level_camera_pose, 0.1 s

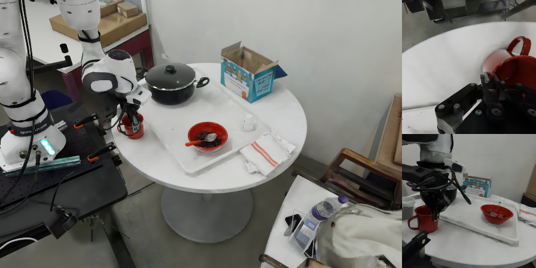R -272 794 878, -1 100 4, -41 -4 91, 4. Camera 855, 0 69 73, 100 0 0
R432698470499600504459496591004

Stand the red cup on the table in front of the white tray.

R432698470499600503460496591038
